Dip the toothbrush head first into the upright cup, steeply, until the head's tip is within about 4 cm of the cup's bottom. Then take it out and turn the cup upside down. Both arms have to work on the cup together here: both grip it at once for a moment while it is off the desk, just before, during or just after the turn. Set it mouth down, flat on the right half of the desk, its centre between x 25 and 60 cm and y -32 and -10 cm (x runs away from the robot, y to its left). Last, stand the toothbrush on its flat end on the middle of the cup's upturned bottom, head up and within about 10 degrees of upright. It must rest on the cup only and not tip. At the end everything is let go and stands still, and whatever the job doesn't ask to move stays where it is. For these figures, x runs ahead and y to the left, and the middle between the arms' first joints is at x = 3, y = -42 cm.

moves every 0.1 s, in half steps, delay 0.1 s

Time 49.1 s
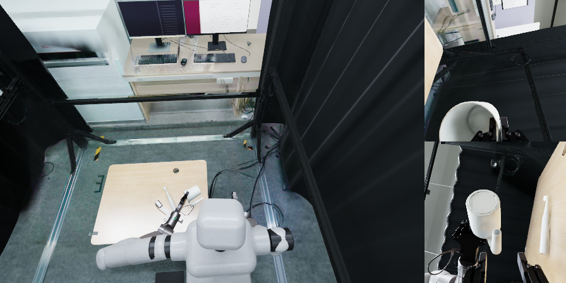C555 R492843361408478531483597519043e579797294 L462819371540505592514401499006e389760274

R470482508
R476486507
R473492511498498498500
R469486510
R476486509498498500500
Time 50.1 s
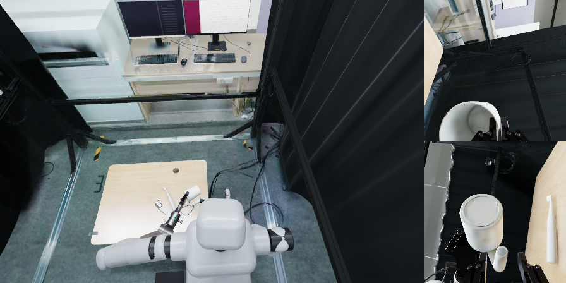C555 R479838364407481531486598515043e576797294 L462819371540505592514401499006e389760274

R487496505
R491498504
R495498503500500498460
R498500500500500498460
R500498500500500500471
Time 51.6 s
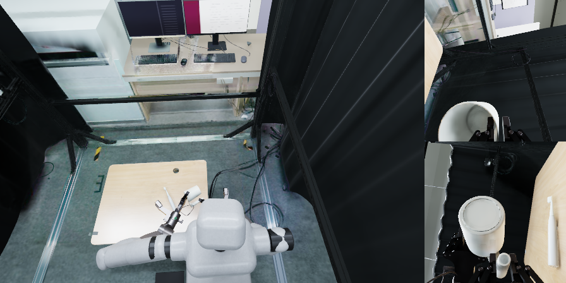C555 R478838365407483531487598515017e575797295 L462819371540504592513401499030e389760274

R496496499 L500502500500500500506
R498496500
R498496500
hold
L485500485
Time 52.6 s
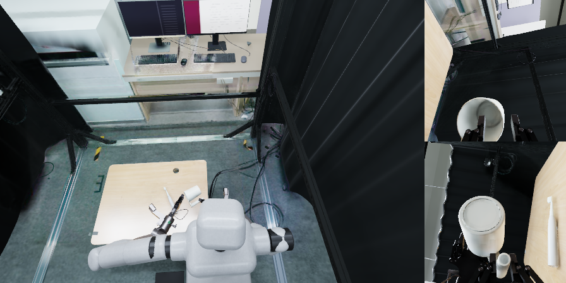C555 R478838365406483531488598516017e576797295 L453820364541512591519402504036e384750273

R507502524522498474490 L465518482470508524500
R503498525523498470490 L466518489472508525500
R497496524525496470490 L468518495474510525516
R495496525527496471490 L469520500474510525516
R492498529525496469490 L470520506474508525511
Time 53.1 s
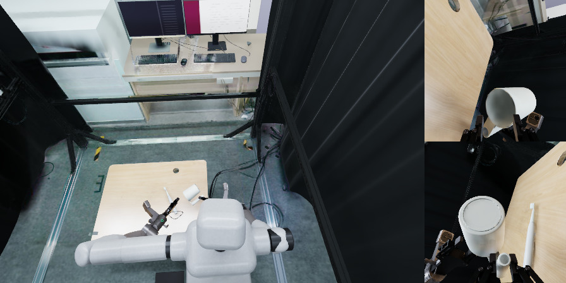C555 R477839370404503527513592536017e582796297 L443828360540547579543414529050e380733275

R489498530525498470490 L472522508475508523500
R487498532525498470490 L473522511475510523500
R483500531525496470490 L472524515476510526500
R483498533525496470490 L475526519476508526500
R483500533525496470490 L479528520475508523500
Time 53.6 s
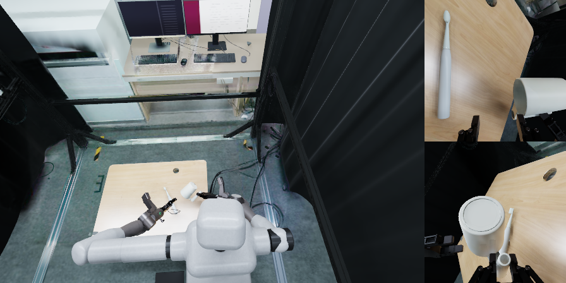C555 R474840377406522528534578553017e583795302 L436835360534571562561433543052e380730276

R481500531525496470490 L481528523477508524500
R479500532525496469490 L480528526477508524500
R477500532525496470490 L484530525475508523500
R475502531525496470490 L486530528477508524500e524596520
R477506530525498470490 L490532527477506524500e531600527
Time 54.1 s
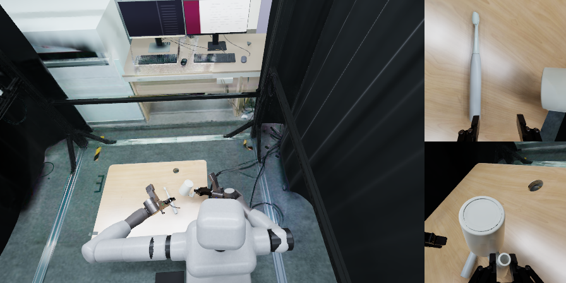C555 R470842385414541532551553568017e581794309 L431844364519590539577461551052e383744280

R478504528525496470490 L492534521475504521500
R480508524525496469490 L496534520475508521500
R482510527525496469490 L496534520475508523500
R484512519522498474490 L499536516479506520500
R488510516517498479490 L501534513485504513500
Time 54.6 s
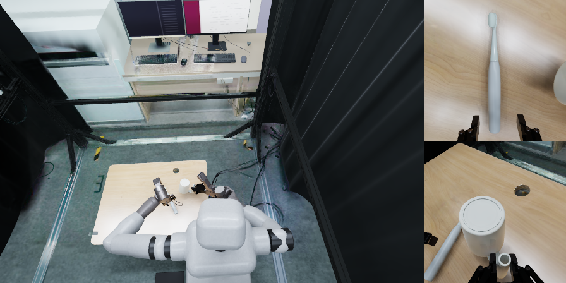C555 R465845391427555540559522578017e575792315 L428854367501599516585491552052e391763290

R492510510512498482490 L499530506488504510500
R496506511509500488490 L499520504492502507500
R496508509508500491490 L499508504
R500514508508498491490 Le495488513
R500514508506498491490 Le493484513
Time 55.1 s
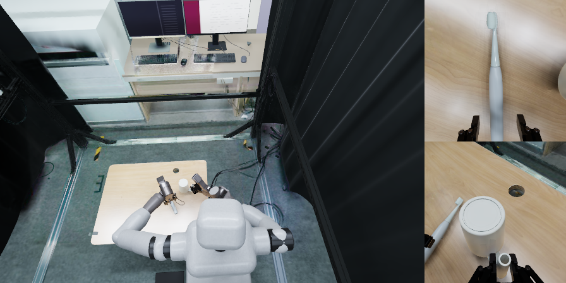C555 R463848393433559545559506580017e571791318 L429859368495599509586499550052e396769297

R498512510506500493490 L494500499
R498512510506500493490
R498512508506500493490
R500508508505500495490
R499504506
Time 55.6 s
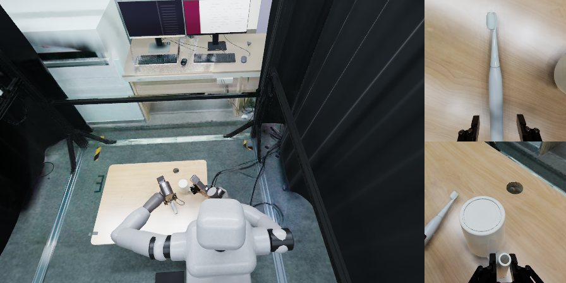C555 R463851394436561547559500581017e569791319 L428859368495599509586500550052e395767298

R501502504 Le496490507
R501498504 Le496490507
R503498505
R503498505
R503498505
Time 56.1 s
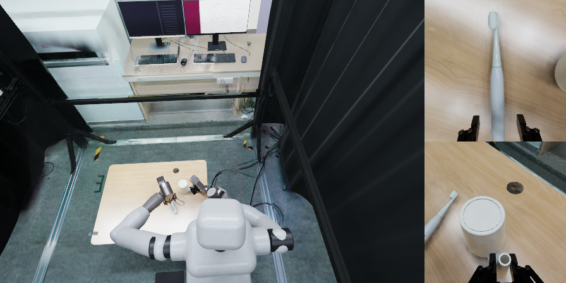C555 R463852394436561547559500581017e569791319 L428859368494599509587500550052e395766299

R503498505
hold
hold
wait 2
R500510500 L500512498
R498518500 L501526496
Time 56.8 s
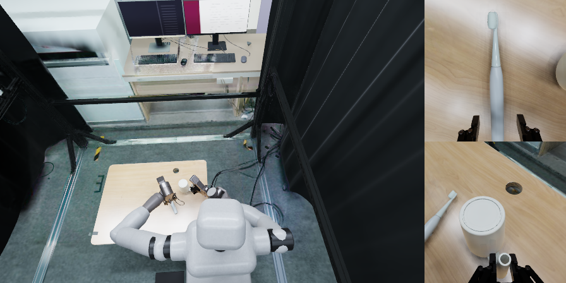C555 R463852394437561547559499580017e569791319 L428859368495599509587500550052e395766299

R496522499 L501540494
R495522497 L504548491
R497518497 L502546492
R497516497 L502542492
R497512497 L501534494
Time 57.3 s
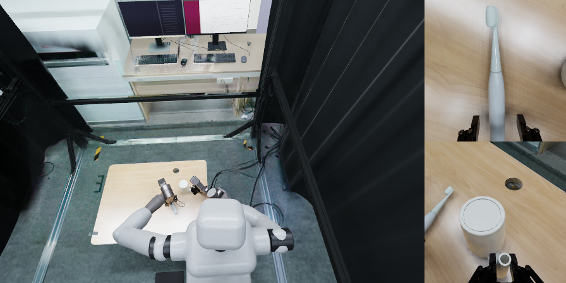C555 R463856395437561548560499580017e567791319 L428868368495599510587500550052e397769299

R497510497 L501530494
R497504497502498500526 L501518496498500502460
R497504495500498500526e504496509 L501510496498500502460
R499504496500500500521e504496509 L502504498498500500460
R502504500500500500505 L500502500500500500478
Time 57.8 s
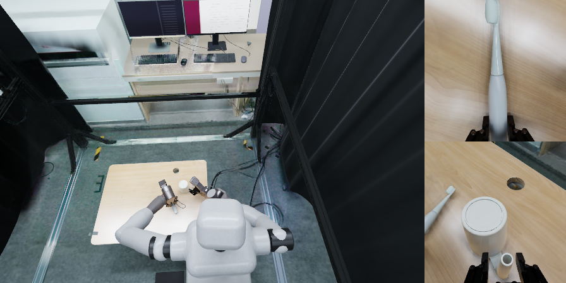C555 R462857394436561548559499581039e566790320 L428872367494599509586500550023e399771300

R500504498 L500502500500500500478
R502504498 L500502498500500500478
hold
R505494495 L503472503504502501490
R508488491 L504442509508502502490
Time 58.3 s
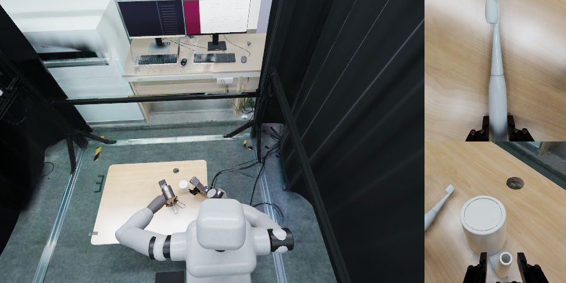C555 R463857394436561548559499581041e568790320 L429871367494599509587500550023e398770299

R508490491 L501444513508502502490
R512488490 L502444519517504506490
R517480487 L507434526529506508490e473468484
R515482489 L508448518523506507490e478472487
R520478482 L510450519525508507490
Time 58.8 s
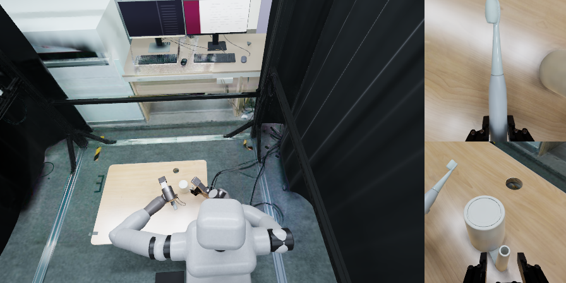C555 R465853392436560548559499581041e574791318 L430857372490596525588497547023e393765296

R530470474 L512438531532508511490
R538466465503498505500 L518434532537510510490
R538466463505494507500 L520440531535510509490
R541478460506492511500 L520446529534510511490
R541480460509490514500 L522450533536508512490
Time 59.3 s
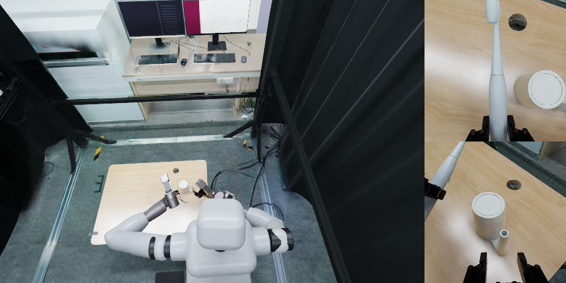C555 R473845385433557547557499582041e584791314 L433842381484584553592493539023e391762293

R537500463509490514500 L524456532535508509490
R525512469509488514500 L526460532535510509490
R514516481503494507500 L528464533535510509490
R508514491 L527470528535510509490
R499502496 L525476528535508509490
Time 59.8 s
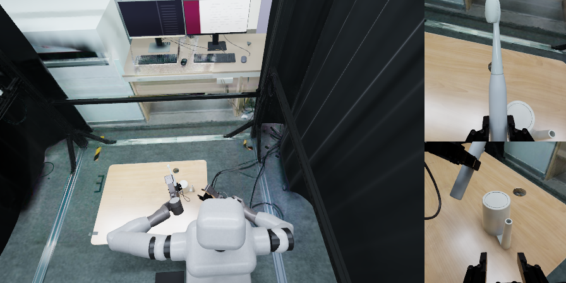C555 R479845380424546546551499586041e595789310 L438830391482559579595491529023e392765292

R498500498 L521482525534508511490e522534490
R498502498 L522486523534508511490e525536489
L518492520533508509490
L512498511519504506490
L511502506519504506490
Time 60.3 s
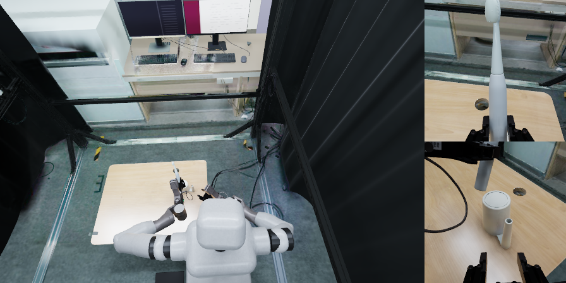C555 R479845380424546546551499586041e594789309 L443824397484530594598492519023e397772291

L514494511529506508490
L509504506519506506490
L510508502521506508490
L509500504529506510490e532532493
L508512500517504506490e526528491
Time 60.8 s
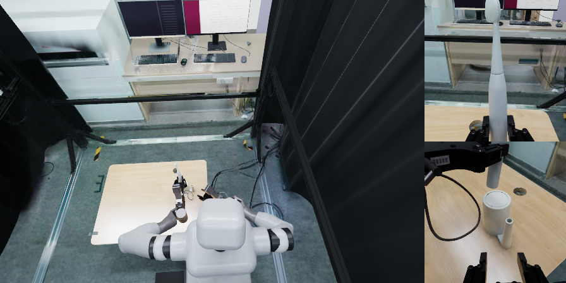C555 R479845379424546546551499586041e594789309 L447822399489504599599497511023e403777292

L500514498513502505490
L502508500517502506490
L504514499517502506490
L504514499515504505490
L500510498508502502490
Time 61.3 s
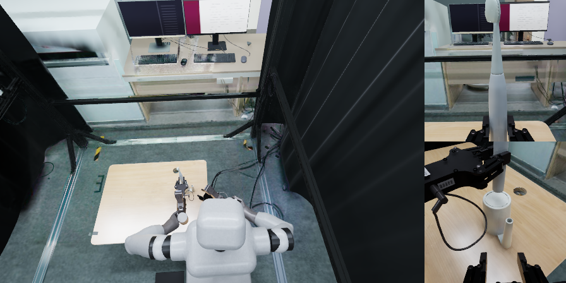C555 R479845379424546546551499586041e594789309 L448825399492490599600499508023e408783291

L498506500
hold
hold
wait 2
L500504500
L498510500
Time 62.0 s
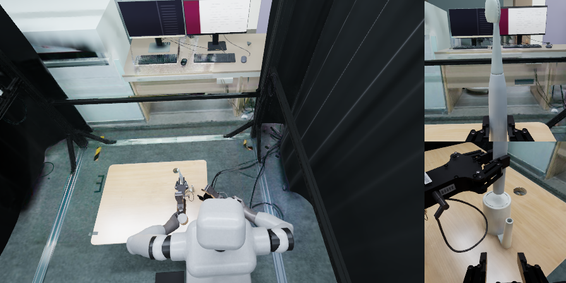C555 R479845379424546546551499586041e594789309 L448826399492489599600499508023e410784292

L498514498
L498514498
L498510498
L498510500
L500514500
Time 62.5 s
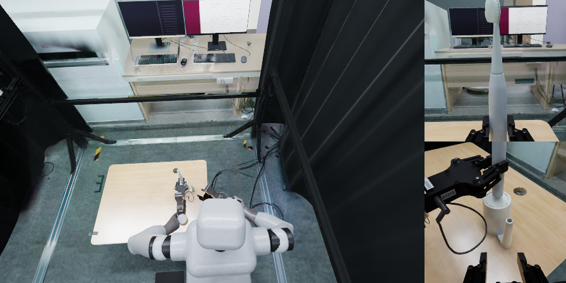C555 R479845379424546546551499586041e594789309 L447828399492489599600499508023e411785292

L500512500
L500506500
L500504500
L500506498
L500506498
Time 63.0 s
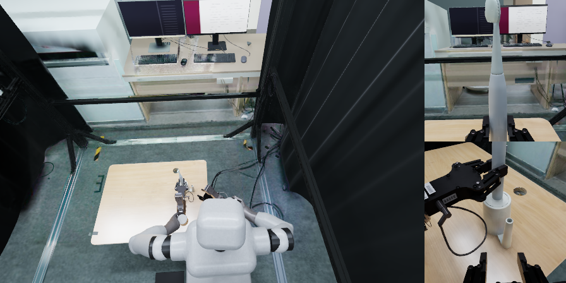C555 R479845379424546546551499586041e594789309 L447830399492489599600499508023e412785292

L500506500
L502508500
L500500500
L500500500
hold
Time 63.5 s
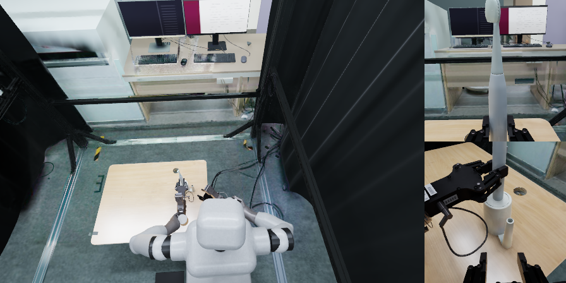C555 R479845379424546546551499586041e594789309 L447830399492489599600499508023e413786292

hold
hold
L498500500502500500538
L498500500502500500538
L500502500500500500532
L502500500500500498512
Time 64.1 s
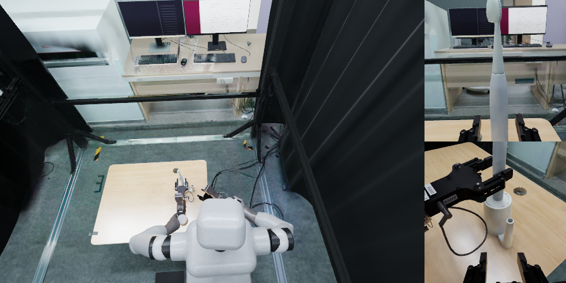C555 R479845379424546546551499586041e594789309 L447831399492488599600499508059e413786292

hold
hold
hold
hold
L501500488
L501498478
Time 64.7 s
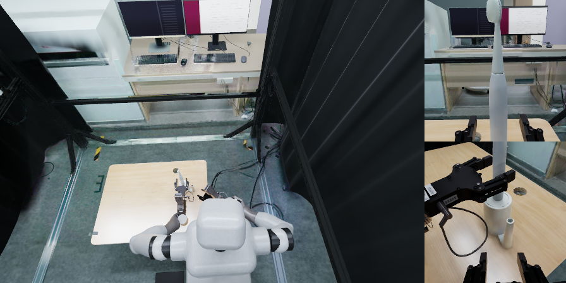C555 R479845379424546546551499586041e594789309 L447830399492488599600498507060e412785292

L500492463
L501484455
L502472451
L503460449e472484449
L501456457e474484448
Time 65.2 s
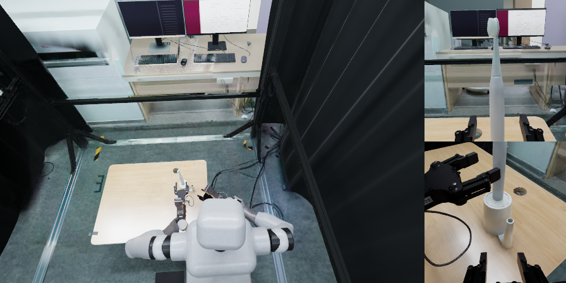C555 R479845379424546546551499586041e594789309 L449824388493488599600499507060e408783286

L497458467
L496474483
L497490495
L496498499
L496498499
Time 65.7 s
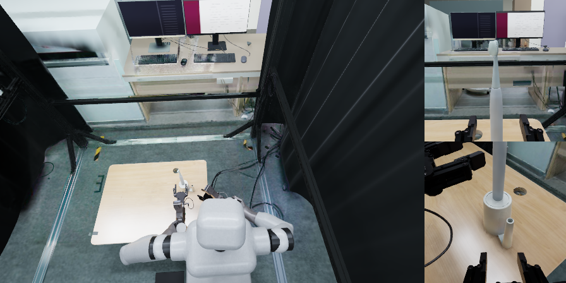C555 R479845379424546546551499586041e594789309 L449819384493488599600498507060e405781280

L496498499
L496498499
hold
hold
hold
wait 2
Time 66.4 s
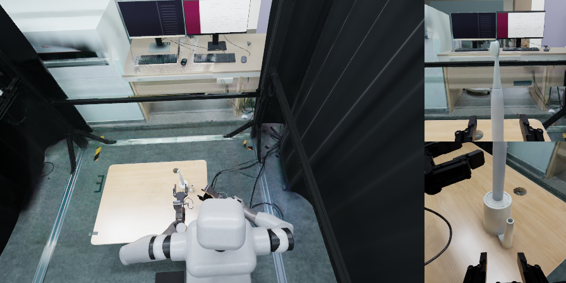C555 R479845379424546546551499586041e594789309 L448819384492488599600498507060e405781280

hold
hold
hold
hold
hold
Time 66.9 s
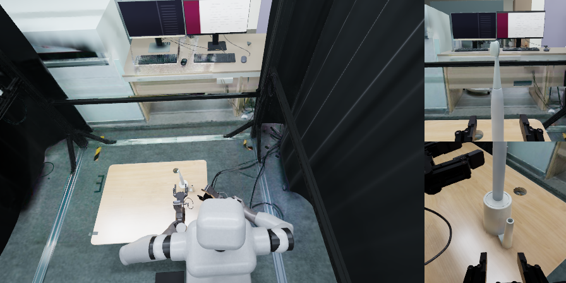C555 R479845379424546546551499586041e594789309 L448819384492488599600498507060e405781280

hold
hold
hold
hold
hold
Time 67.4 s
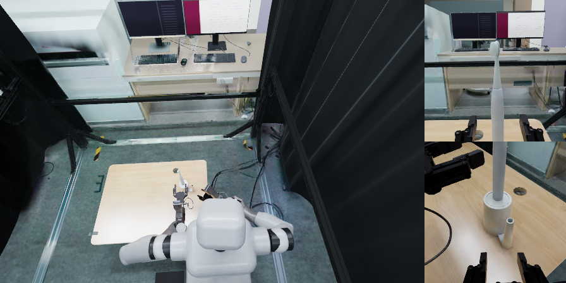C555 R479845379424546546551499586041e594789309 L448819384492488599600498507060e405781280

done
